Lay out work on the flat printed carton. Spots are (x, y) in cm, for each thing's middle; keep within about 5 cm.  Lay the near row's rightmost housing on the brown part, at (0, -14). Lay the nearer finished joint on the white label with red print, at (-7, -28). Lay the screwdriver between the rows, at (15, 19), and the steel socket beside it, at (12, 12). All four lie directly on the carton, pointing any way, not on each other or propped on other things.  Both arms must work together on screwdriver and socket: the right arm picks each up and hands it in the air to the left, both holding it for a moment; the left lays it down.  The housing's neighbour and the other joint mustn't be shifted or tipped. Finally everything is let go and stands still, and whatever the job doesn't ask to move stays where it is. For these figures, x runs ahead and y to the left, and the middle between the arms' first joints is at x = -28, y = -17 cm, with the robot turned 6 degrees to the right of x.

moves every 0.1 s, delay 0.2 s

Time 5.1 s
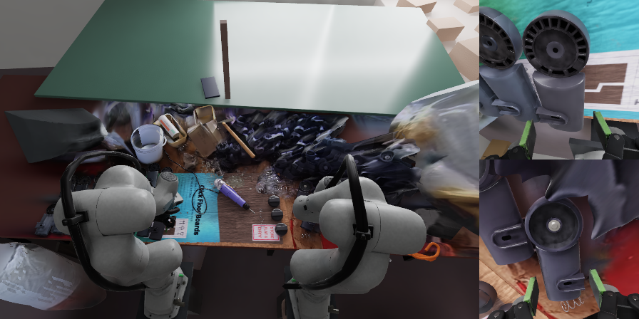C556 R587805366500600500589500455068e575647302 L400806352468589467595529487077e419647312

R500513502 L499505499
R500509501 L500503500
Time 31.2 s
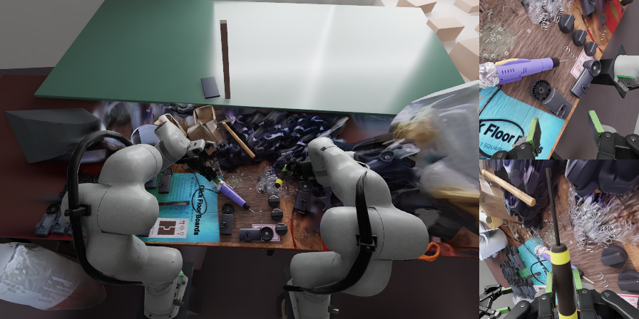C556 R549766407436571529561570464026e574646297 L474763394558575470557435449065e421647314

R441500491504492503490 L540490505488482490500
R443500492504492503490 L537496502489484491500
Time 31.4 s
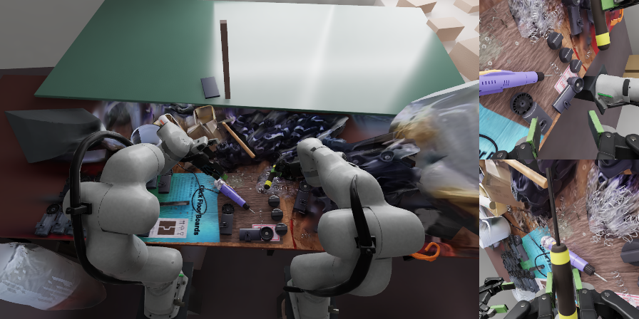C556 R536765406432568527562573470026e572646297 L483758395568568471558427464065e422648314

R458500494503494502490 L535508498494491496500
R471500498502496502490 L535515496
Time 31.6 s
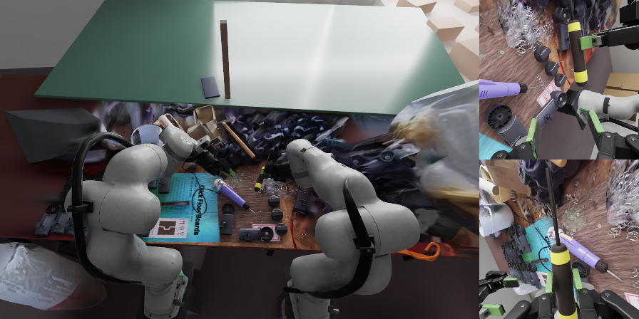C556 R524765404429566524562575477026e571646298 L491755395576560474556420478065e423648315

R489499500 L535521495
R496499500 L532525495
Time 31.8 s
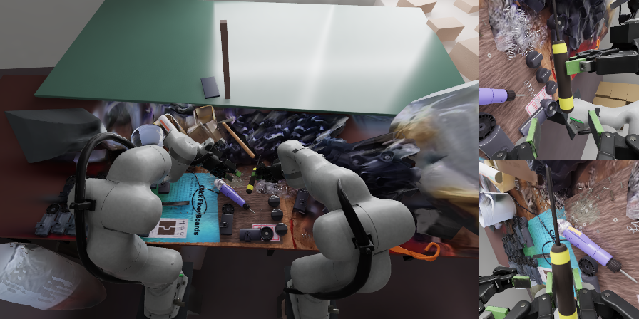C556 R515765402427565522562576481026e570646299 L498757394579557476554418483065e424648316

L524523496
L519517497
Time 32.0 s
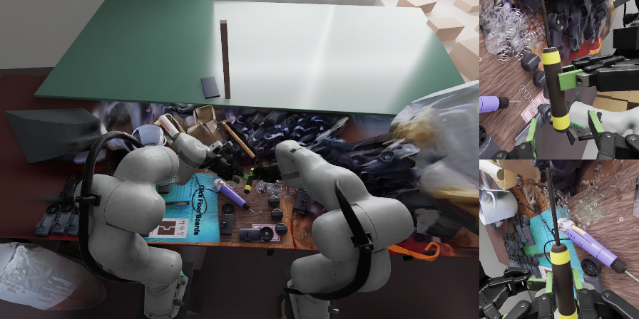C556 R514765402427565522562576482026e569646300 L506761392578557476555418483065e426649318

L508508500
L502505501
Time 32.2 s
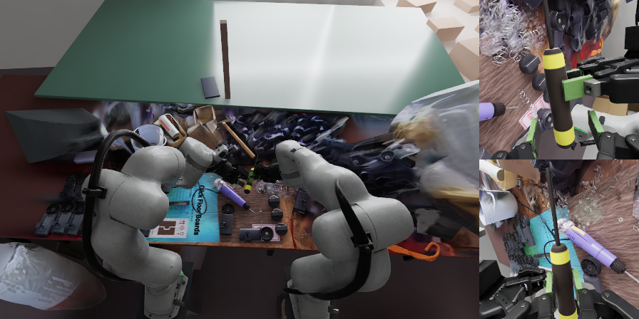C556 R514765402427565522562576482026e569646300 L511765391578557476555418483065e427650321

L499503502
L499503501
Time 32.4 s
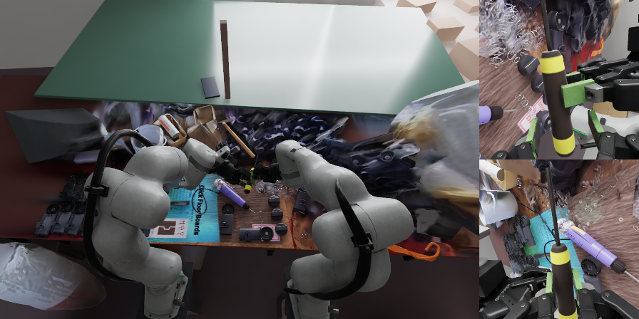C556 R514765402427564522562576482026e569646300 L512766391578557476555418483065e428650322

L499503501
L499503501
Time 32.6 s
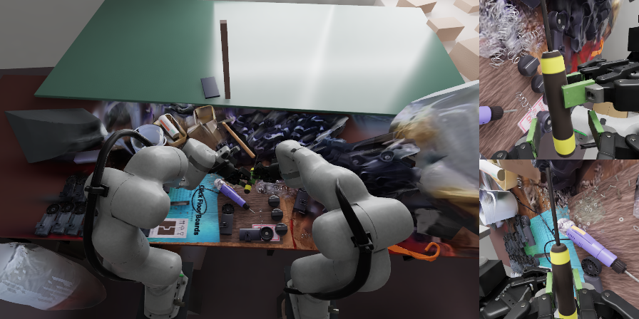C556 R514765402427564522562577482026e569646300 L512766391578557476555418483065e428650322

L499502501
hold
hold
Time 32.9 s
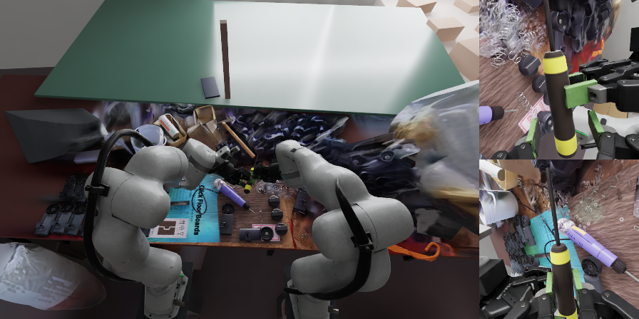C556 R514765402427564522562577482026e569646300 L512766391578557476555418484065e428650322

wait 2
L500500500500500500460
L500500500500500500460
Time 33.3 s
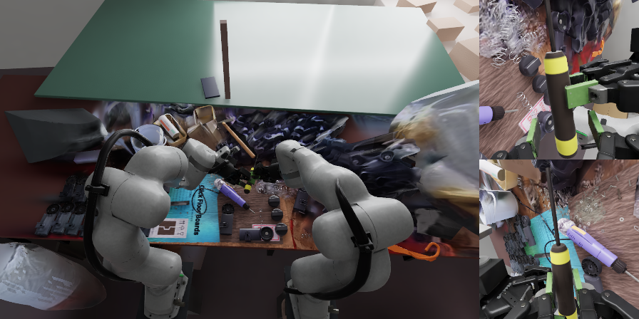C556 R514765402427564522562577482026e569646300 L512767391578557476555418484065e428650323

L500500500500500500460
L500500500500500500460
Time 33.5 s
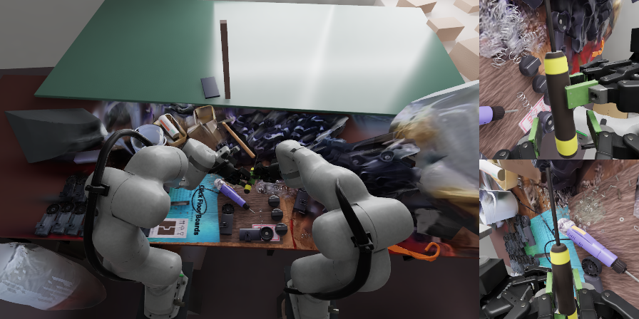C556 R514765402427564522562577482026e569646300 L512767391578557476555418484056e428650323

L500500500500500500460
L500500500500500500469
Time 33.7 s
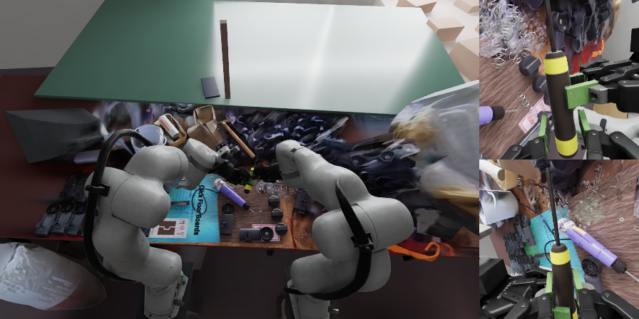C556 R514765402427564522562577482026e569646300 L512767391578557476555418484036e428650323

L500500500500500500472
L500500500500500500473
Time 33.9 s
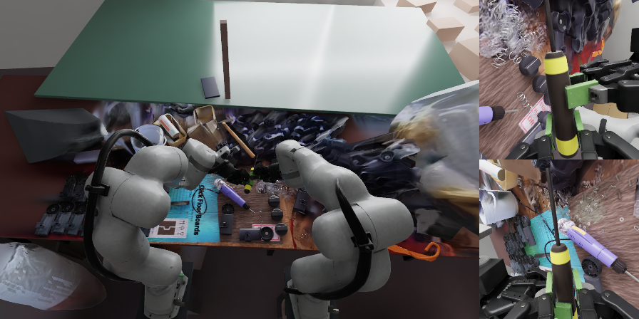C556 R514765402427564522562577482026e569646300 L512767391578557476555418484028e428650323

L500500500500500500473
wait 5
R500500500500500500535
R500500500500500500535
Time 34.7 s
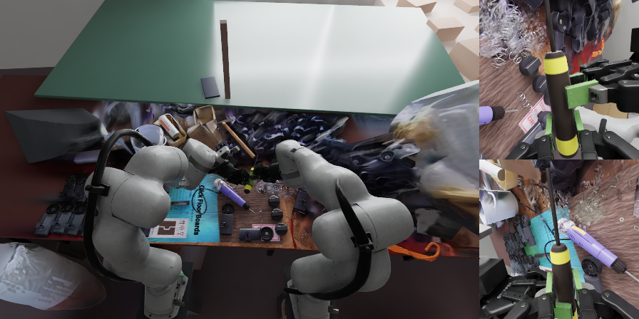C556 R514765402427564522562577482026e569646300 L512767391578557476555418484028e428650323

R506495498500500500535
R513489497500500500525
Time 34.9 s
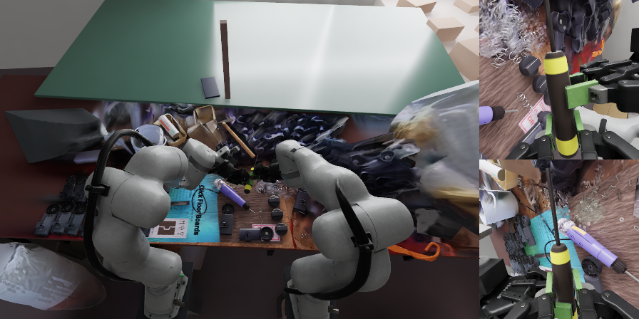C556 R514765402427564522562577482031e569646300 L512767391578557476555418484028e428650323

R527477492500500500516 L490494502
R535470488499500500506 L481489504
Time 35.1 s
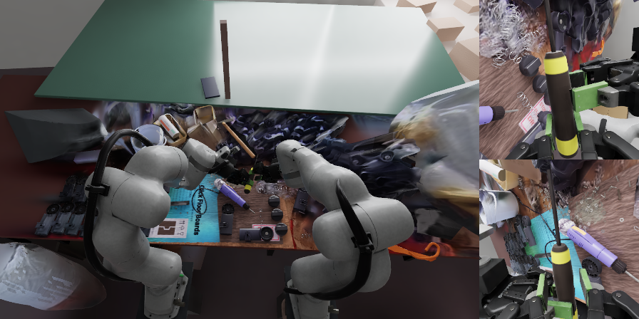C556 R515764402427564522561577482049e570646298 L512767391578557476555418484028e428650323

R541466485 L459492503504506503490
R541465485 L446500500508513507490
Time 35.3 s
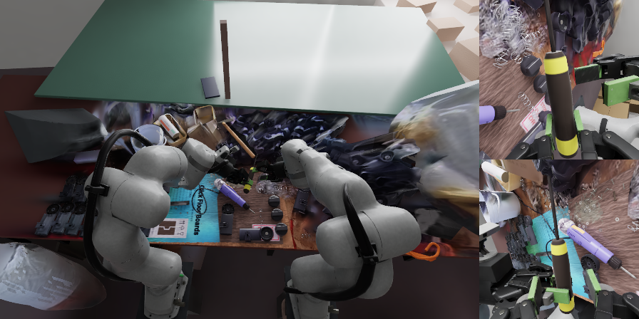C556 R520759401426564523561577482061e571646292 L510766392578558477555418483028e427650322

R539468487 L437508499510516509490
R536470487 L437509500510516509490
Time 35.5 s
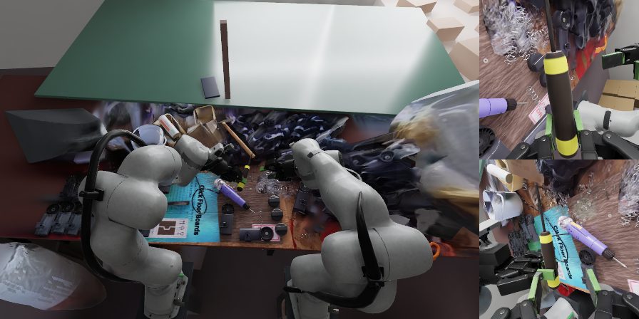C556 R529751399426564522561577482060e573646283 L501765393575561475557421476028e426649320

R526480490 L436510499510516509490
R519486493 L436509498511516509490
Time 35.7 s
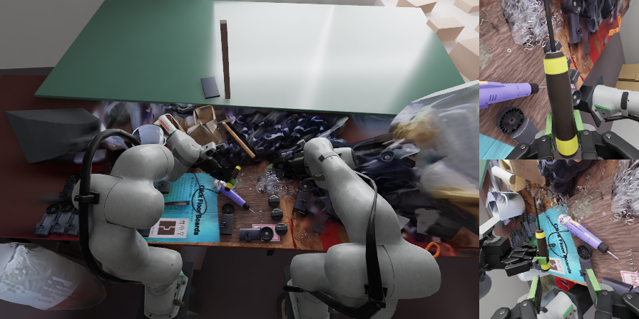C556 R537744396426564522561577482060e573647276 L488767394567568472558427463028e424649319

R508495497 L437509498511516510490
R503499498 L437510498511516510490
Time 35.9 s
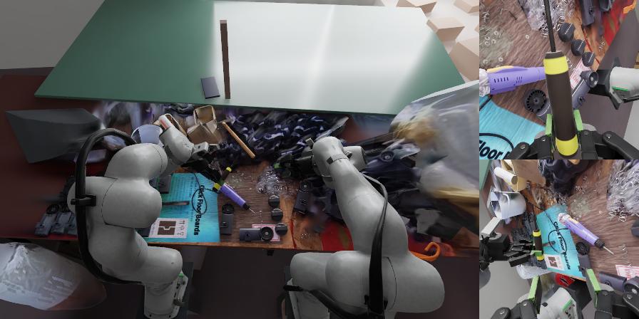C556 R541740394426564522561577482060e573648272 L474769394559575470557435450028e422648318

L437511500511516510490
L436511500511516509490
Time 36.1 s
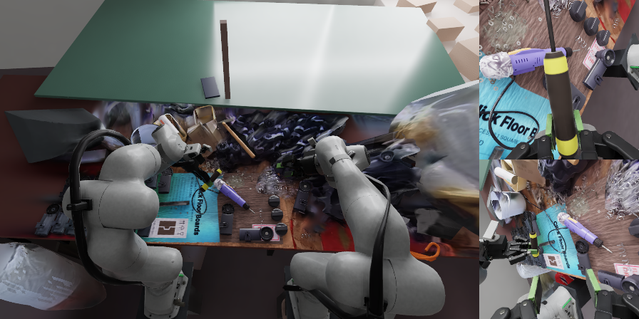C556 R543739394426564522561577481060e573648271 L461771394550581470555444438028e420648316

L436511499511516509490
L436511499511515509490
